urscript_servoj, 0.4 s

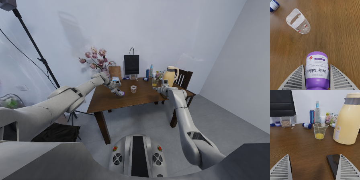R joints -67 -1 1 -103 0 -54 0, 522 -247 157, 92 -2 -39, -2 -100 1, 119. L joints 26 28 44 -48 15 13 -58, 532 203 78, 50 -33 -80, -86 -27 -43, 60. Base. Camera -239 26 575, 86 0 -50, 0 -100 0
servoj([-1.1614, -0.0107, 0.0164, -1.7956, 0.0018, -0.9369, -0.0060]) # right
rq_move(2) # right
servoj([0.4556, 0.4820, 0.7616, -0.8438, 0.2648, 0.2197, -1.0052]) # left
rq_move(127) # left
set_base([0.000, 0.000, 0.0000])

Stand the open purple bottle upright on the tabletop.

rq_move(0) # right
servoj([0.3819, 0.4684, 0.8854, -0.8591, 0.3934, 0.1086, -1.0320]) # left
rq_move(143) # left
set_base([0.000, 0.000, 0.0007])
